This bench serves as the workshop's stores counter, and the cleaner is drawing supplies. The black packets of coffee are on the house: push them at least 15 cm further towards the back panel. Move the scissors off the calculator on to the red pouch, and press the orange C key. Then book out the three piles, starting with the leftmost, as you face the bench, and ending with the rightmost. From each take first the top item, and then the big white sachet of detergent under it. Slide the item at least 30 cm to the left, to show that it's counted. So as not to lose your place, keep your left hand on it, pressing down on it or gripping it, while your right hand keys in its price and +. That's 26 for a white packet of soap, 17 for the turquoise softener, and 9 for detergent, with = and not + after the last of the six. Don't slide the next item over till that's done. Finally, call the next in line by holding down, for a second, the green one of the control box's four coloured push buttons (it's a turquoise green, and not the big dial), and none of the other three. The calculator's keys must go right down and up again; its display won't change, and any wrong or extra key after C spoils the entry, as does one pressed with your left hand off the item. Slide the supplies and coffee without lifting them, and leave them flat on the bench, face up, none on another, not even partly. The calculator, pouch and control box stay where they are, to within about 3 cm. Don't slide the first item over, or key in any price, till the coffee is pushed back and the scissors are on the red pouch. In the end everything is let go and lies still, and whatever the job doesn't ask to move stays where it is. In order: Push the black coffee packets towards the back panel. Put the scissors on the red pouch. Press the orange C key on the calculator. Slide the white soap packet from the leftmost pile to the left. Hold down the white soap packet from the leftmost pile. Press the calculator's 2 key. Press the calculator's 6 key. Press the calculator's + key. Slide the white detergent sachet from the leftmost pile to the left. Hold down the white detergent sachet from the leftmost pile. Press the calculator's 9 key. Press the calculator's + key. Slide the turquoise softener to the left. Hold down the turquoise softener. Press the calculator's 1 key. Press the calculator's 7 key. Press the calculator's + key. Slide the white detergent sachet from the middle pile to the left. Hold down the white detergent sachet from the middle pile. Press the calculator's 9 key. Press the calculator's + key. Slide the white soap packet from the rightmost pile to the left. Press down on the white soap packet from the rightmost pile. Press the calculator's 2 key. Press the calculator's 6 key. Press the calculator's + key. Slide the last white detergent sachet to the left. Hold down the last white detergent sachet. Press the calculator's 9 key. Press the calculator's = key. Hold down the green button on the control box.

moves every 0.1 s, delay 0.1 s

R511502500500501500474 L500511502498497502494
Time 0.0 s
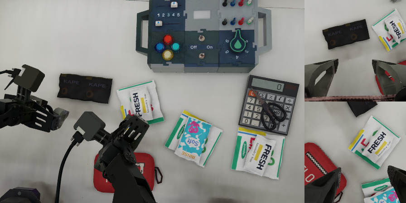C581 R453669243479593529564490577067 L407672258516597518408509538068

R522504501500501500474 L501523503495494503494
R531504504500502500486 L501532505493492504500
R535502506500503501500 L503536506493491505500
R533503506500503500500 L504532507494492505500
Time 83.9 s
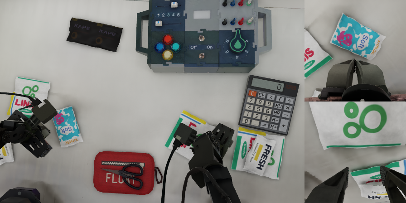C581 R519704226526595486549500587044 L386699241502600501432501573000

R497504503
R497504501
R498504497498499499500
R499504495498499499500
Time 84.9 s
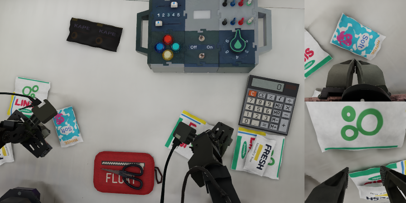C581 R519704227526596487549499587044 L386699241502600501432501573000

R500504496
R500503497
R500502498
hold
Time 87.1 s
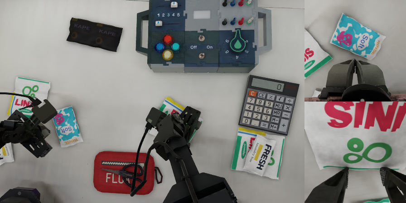C581 R499713239528595486546499589044 L386699241502600501432501573000

R462496523502499502500
R464496522502499502500
R462496522502498502500
R461495523
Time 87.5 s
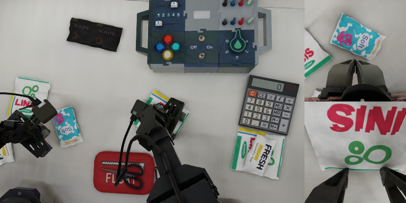C581 R487713246528595487545499590044 L386699241502600501432501573000

R466495519
R464494520
R462495521
R468495518502499502500
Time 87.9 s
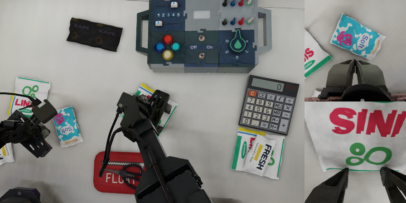C581 R476712252528595487544499590044 L386699241502600501432501573000

R466494518502499503500
R462493520502499503500
R470493516502499502500
R469492516502499502500
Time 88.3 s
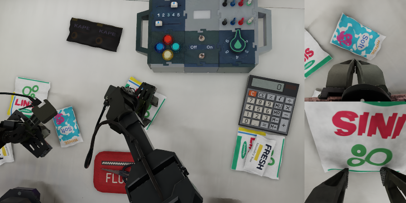C581 R466712257528595488543499590044 L386699241502600501432501573000

R465492519502500502500
R461492520502500503500
R460492520502500503500
R461491519502499503500
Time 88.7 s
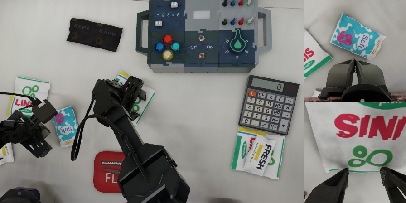C581 R457712263528595488543499590044 L386699241502600501432501573000

R464490518502499502500
R465489517502499503500
R466489516502500503500
R469489516503500503500
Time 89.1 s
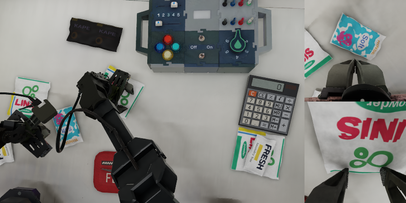C581 R447712268528595488542499591044 L386699241502600501432501573000

R470489515502499503500
R464488518505500510500
R457487520508499516500
R466487516507499514500
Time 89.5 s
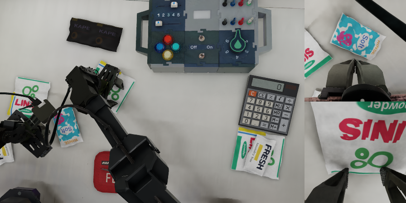C581 R440712272526596489542499591044 L386699241502600501432501573000

R467484516508499516500
R462479518509499520500
R457478522511499523500
R455478522511499524500
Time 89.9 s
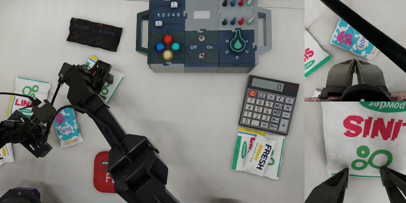C581 R428712277507600498542499591044 L386699241502600501432501573000

R461477520510499521500
R468478518509499517500
R482465513507499511500
R492451510505499507500
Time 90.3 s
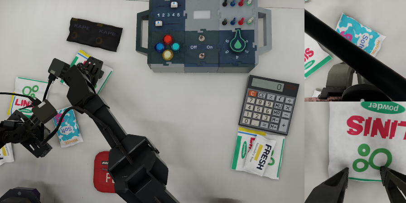C581 R418712281489599507541499591044 L386699241502600501432501573000

R506443509505499504500
R517439509505499503500
R523442511505499503500
R531454513506500502460
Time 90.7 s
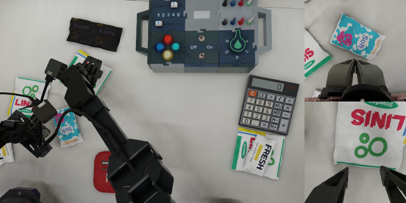C581 R421703280488599507539498592044 L386699241502600501432501573000

R537463514506500502460
R539470512506500502470
R529473511505500502489
R529475512505500502500 L503501505
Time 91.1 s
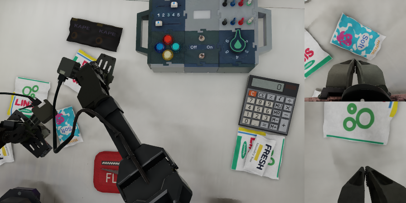C581 R435698280490599508538496592000 L386699241502600501432501573000

R533477511505499502500 L505503511
R537477510506499502500 L508504516500501499500
R530478511506501502500 L507502514
R531479512506501502500 L511501521502500498500
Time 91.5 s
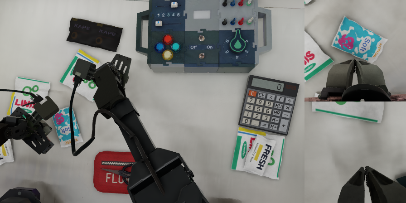C581 R446697279492599509536494593000 L387700243503600501431501573000

R534481510505500501500 L515500529503501497500
R538481510505499501500 L518499535504501496500
R531481512505500501500 L515498528504501497500
R531482511505500501500 L516498530504501497500
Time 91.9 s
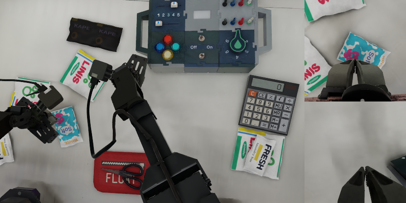C581 R458697279494599511535492593000 L391701251506600503431502572000

R535483510506500501500 L518498535504501497500
R539482510506500501500 L521498540505501496500
R532482511505501501500 L516498531504501497500
R533484510505500500500 L516497531504501497500
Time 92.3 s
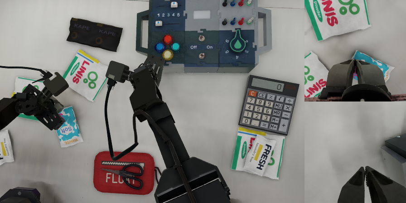C581 R470697279495599512533490594000 L396701262509599507431502572000

R535485509505499500500 L519496535505501496500
R540484509506499500500 L521496540505501496500
R533484510505501500500 L518496532505501497500
R534485509505501500500 L517500529504501497500
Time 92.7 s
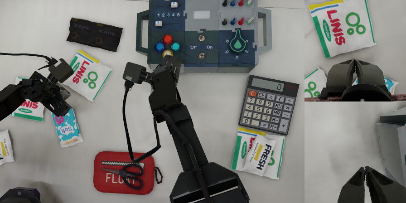C581 R481697278497599513531489594000 L401701271513599510431502572000

R536486508505500500500 L517504532505501496500
R541486509505499500500 L518507535506501496500
R534486510505501500500 L515504527505501497500
R534486509505501500500 L511506519504501498500
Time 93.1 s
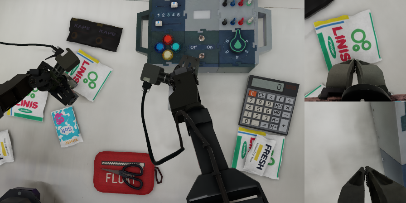C581 R495697278499599514530487594000 L406705281517598513431502572000

R535487507505499499500 L509509513504501498500
R541487507505499499500 L508512511503501498500
R535487508505501499500 L506508509503501498500
R535487508505501499500 L505505508
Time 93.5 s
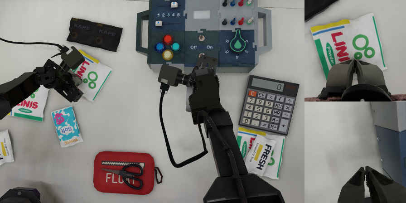C581 R507696277500599516528485595000 L408710283519597515431502573000

R538487507505500499500 L504504506
R543487508505500499500 L503506505
R536487507504501499500 L503506503
R535488507504501499500 L502506501
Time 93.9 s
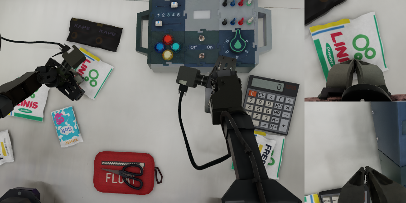C581 R519696277502598517527483595000 L408711285520597517431501573000

R536487507505500498500 L502505500
R543487507505500498500 L502505500
R536487507505501499500 L501505500
R537489507505501499500 L501504499
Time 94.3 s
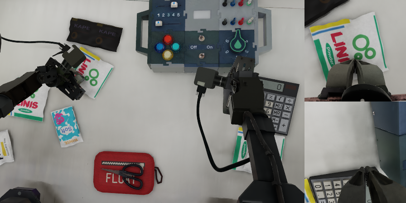C581 R531696277504598518525481595000 L409711286520596518431501572000

R538489508505500498500 L502504499
R544490509505500498500 L501504499
R537490509505501498500 L501505499
R537493508504501498500 L502505499
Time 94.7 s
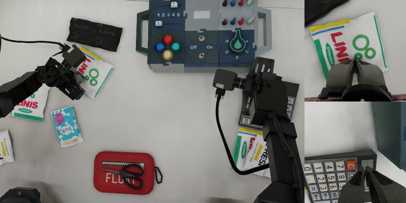C581 R543696276506598520523479595000 L409711286520596518431501572000

R535497506504500498500 L502505499
R535498505504501498500 L502505499
R532497505504502499500 L502504499
R522499502503501499500 L501505499
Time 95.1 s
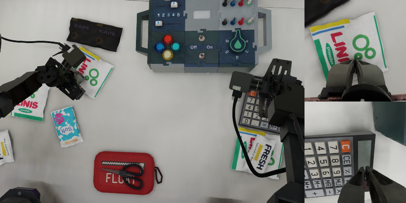C581 R553697275507597522522477595000 L409711286520596518431501572000

R514502499502501500500 L501505499
R509503498 L501505499
R508503496500501500500 L501505499
R508502496 L501505499
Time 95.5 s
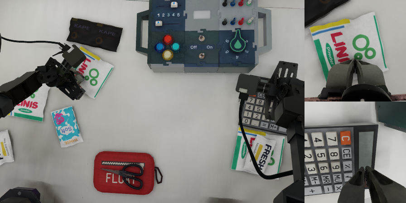C581 R556699274507597522522477595000 L409711286520596518431501572000

R507502497 L502504499
R508501497 L501505499
R507502496 L501505499
R507501497500501500500 L501505499
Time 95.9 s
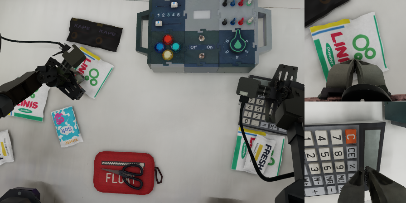C581 R557701272507597521522478595000 L409711286520596518431501573000

R506499499 L501505499
R505497501 L501505499
R506496501 L501505499
R506495502 L501505499
